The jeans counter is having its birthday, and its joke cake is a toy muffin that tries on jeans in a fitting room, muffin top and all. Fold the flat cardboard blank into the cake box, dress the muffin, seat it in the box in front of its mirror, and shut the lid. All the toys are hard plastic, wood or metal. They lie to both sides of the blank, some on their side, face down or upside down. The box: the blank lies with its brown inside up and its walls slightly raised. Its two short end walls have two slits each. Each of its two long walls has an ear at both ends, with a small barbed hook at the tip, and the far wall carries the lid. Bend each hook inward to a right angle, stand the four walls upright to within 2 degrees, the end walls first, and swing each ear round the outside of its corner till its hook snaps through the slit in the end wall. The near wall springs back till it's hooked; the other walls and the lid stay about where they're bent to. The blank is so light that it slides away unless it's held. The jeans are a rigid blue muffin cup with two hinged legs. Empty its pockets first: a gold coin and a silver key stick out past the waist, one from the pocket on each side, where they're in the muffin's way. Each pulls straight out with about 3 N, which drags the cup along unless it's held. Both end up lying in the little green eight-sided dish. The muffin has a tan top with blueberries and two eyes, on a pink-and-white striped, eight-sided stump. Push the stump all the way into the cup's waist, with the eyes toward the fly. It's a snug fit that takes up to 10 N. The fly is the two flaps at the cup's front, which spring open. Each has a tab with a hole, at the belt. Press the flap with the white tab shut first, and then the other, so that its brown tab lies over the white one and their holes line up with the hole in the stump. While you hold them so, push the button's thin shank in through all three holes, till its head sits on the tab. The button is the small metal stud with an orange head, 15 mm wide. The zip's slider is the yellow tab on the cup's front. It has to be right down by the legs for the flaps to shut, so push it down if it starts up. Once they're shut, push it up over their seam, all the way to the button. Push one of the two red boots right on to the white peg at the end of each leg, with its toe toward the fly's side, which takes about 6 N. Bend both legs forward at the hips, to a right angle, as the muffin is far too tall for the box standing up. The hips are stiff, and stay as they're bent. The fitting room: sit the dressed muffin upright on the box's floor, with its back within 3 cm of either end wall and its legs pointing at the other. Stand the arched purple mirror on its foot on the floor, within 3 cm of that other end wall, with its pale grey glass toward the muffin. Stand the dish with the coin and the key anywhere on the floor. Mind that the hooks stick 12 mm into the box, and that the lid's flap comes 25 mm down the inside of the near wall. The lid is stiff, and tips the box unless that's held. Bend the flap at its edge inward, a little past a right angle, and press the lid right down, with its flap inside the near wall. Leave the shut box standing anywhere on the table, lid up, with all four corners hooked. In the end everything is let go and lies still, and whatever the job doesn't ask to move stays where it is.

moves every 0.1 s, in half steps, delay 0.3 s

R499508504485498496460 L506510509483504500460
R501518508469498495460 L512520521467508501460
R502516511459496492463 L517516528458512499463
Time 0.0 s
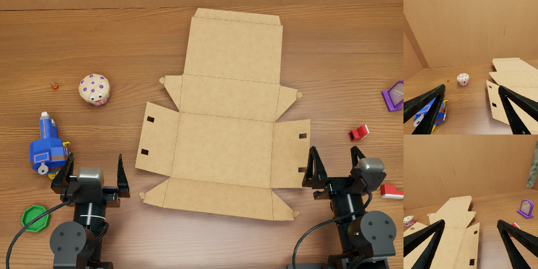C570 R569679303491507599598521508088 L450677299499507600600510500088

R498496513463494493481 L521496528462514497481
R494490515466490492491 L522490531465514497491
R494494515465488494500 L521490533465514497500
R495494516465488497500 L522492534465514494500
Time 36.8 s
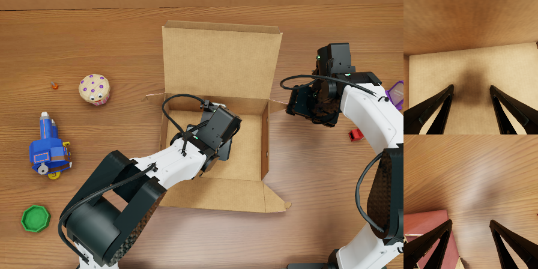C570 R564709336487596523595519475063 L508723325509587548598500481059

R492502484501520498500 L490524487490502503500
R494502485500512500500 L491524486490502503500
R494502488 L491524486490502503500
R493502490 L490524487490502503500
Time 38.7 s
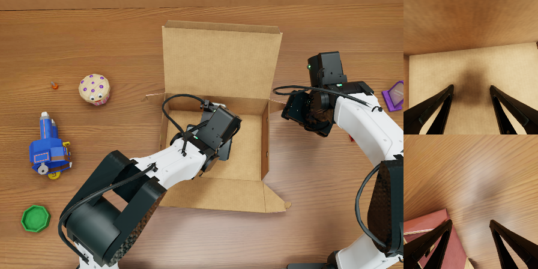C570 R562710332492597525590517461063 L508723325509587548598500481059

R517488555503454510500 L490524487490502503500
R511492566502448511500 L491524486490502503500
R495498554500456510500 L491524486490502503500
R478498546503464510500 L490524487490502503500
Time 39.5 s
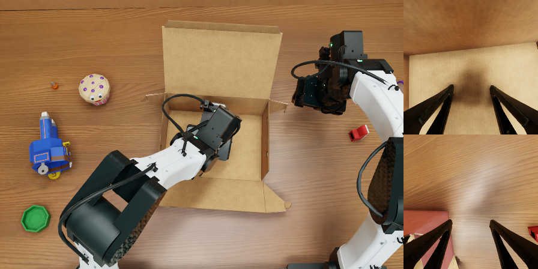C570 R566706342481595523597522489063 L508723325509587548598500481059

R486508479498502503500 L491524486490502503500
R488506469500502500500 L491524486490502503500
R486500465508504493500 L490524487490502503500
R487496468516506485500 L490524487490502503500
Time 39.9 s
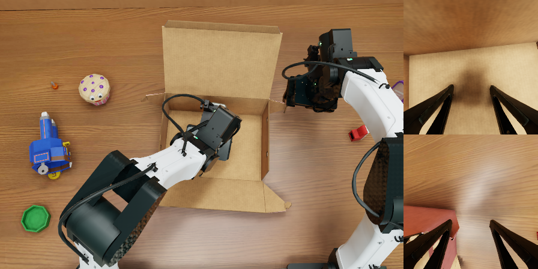C570 R561706342479595523597523494063 L508723325509587548598500481059

R484498471520508480500 L490524487490502503500
R483500472520510477500 L490524487490502503500
R493504480509508484500 L490524487490502503500
R504508485500508490500 L491524486490502503500
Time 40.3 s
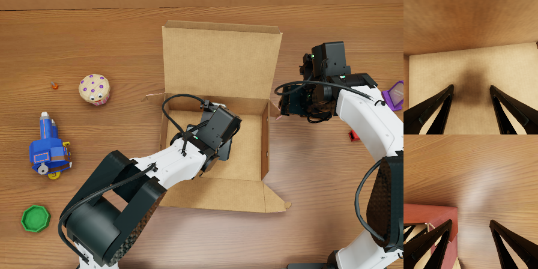C570 R557706338483593531598520496063 L508723325509587548598500481059

R509510494496506495500 L490524487490502503500
R506510495495504496500 L490524487490502503500
R509488494 L490524487490502503500
R512464494 L490524487490502503500
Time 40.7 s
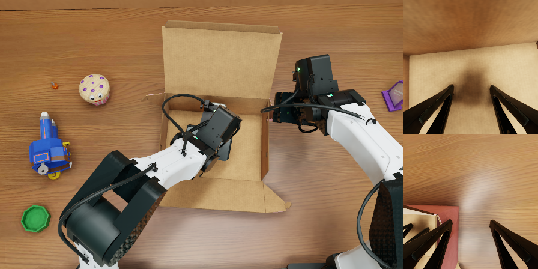C570 R555705335490592539599513495063 L508723325509587548598500481059

R506442505504502498500 L490524487490502503500
R501418526517502498500 L491524486490502503500
R482428531530502493500 L491524486490502503500
R466450529539504484500 L490524487490502503500
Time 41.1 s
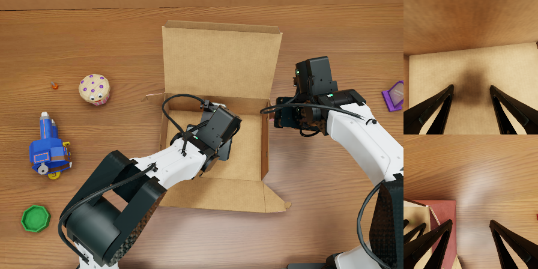C570 R556705331492594533599511494063 L508723325509587548598500481059

R459470522543506479500 L490524487490502503500
R470494507538512476500 L490524487490502503500
R495500504524514481500 L491524486490502503500
R515500504511514486500 L490524487490502503500
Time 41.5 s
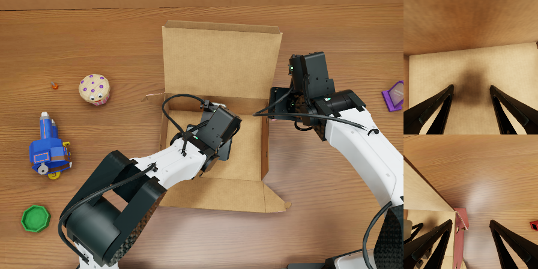C570 R550694336493587550600509498063 L508723325509587548598500481059

R525494506504514491500 L491524486490502503500
R520492507504510495500 L490524487490502503500
R512510507502506497500 L490524487490502503500
R510524507 L490524487490502503500
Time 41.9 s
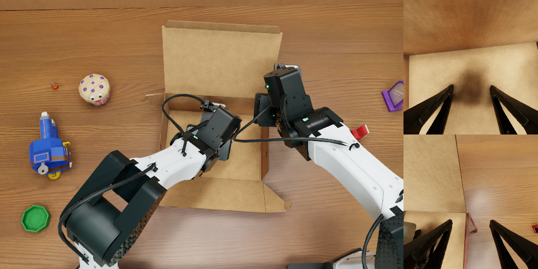C570 R545695336501580559600502497063 L508723325509587548598500481059

R510528503 L490524487490502503500
R508536499 L491524486490502503500
R507538500 L491524486490502503500
R506540502495504496500 L490524487490502503500
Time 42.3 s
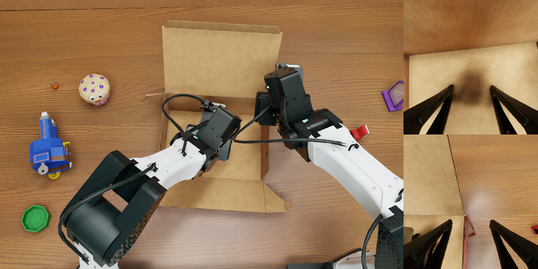C570 R546695337502579562600501495063 L508723325509587548598500481059

R506538499494504495500 L490524487490502503500
R501532498495502496500 L490524487490502503500
R493524500 L491524486490502503500
R494524501495502496500 L490524487490502503500
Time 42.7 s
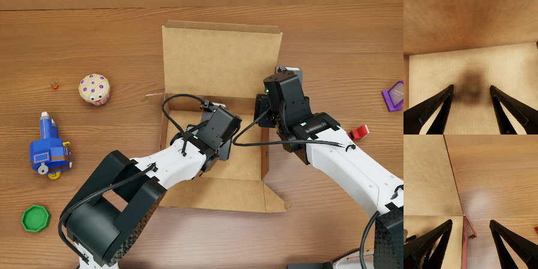C570 R546698337502578562600502495063 L508723325509587548598500481059

R492524501495502496500 L490524487490502503500
R490520503495504496500 L490524487490502503500
R492516504495504496500 L491524486490502503500
R498514506 L490524487490502503500
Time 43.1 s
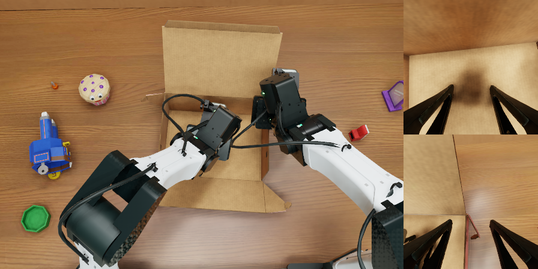C570 R545699337502578562600501495063 L508723325509587548598500481059

R503508510 L490524487490502503500
R502506511 L490524487490502503500
R502506511 L491524486490502503500
R502506511 L490524487490502503500
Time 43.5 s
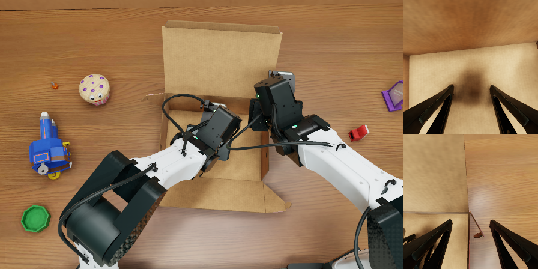C570 R543701336503579561600501494063 L508723325509587548598500481059

R501502508 L490524487490502503500
R501496508 L490524487490502503500
R501496506 L491524486490502503500
L490524487490502503500
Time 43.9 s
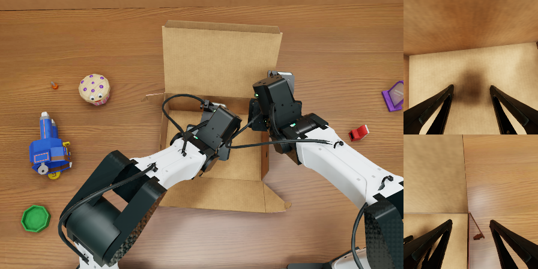C570 R543702336504580560600500494063 L508723325509587548598500481059

L490524487490502503500
L491524486490502503500
L490524487490502503500
L490524487490502503500
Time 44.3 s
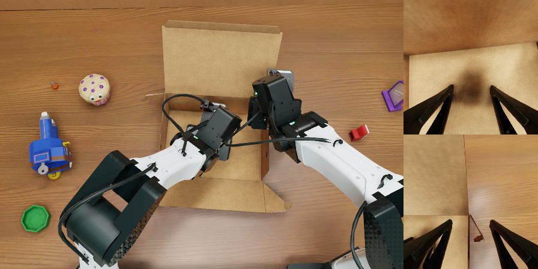C570 R543701337504579561600500493063 L508723325509587548598500481059

R498500499500498500495 L490494483490504503500
R494500498500498500495 L491464478490506503500
R494500498500498500490 L493448480493508502500
R494498498500498500490 L500420487498510499500
R494498498500498500490 L509392502505512494500
R494498498500498500490 L519378514513510490500
R494498498502498501490 L530356530520510483500
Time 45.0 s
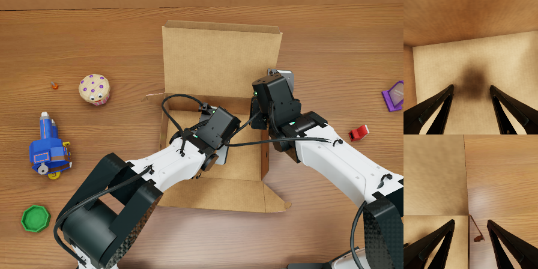C570 R543701337504579561600500493052 L505723321505591541598503480059

R494498498502498501490 L530352530522510484500
R494500498500498500490 L528356526520510483500
R494500498500498500490 L527380528522508484500
R494500498500498503490 L525390524519508484500
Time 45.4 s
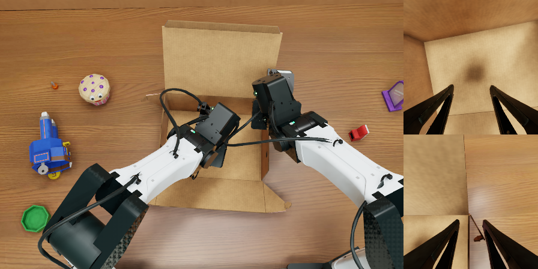C570 R543701337504579561600499493037 L503715317504594535597505476059

R494500498500498503490 L521396518517508488500
R494502498499498502490 L523392520518508486500
R495502496499498502490 L523392522522508484500
R500502497499498502492 L522398521519506484500
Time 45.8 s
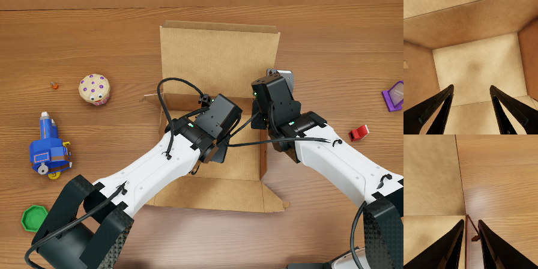C570 R543701337505579561600499493021 L504707317505593535596505474059

R501502498499500502494 L521404518518506486500
R504502498500500500495 L521406518518506486500
R504502498 L520406517519506484500
R504502498 L520404517519506484500
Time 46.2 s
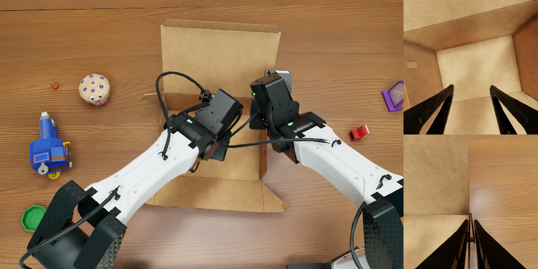C570 R542701337503579561600500495007 L504702317506593536596504473059

R504502498 L518408519519506484500
R504502498498500499505 L518414519519506484500
R506502499 L518420516518506486500
R504502498 L517422518518504486500
